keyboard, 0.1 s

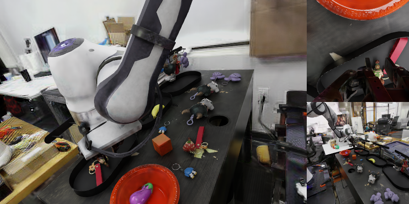R -218 364 406, -13 97 19, -83 -1 -55, 29. Camera 449, -11 46 88, 97 22 0

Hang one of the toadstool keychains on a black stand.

> a3 f1 w3 x3
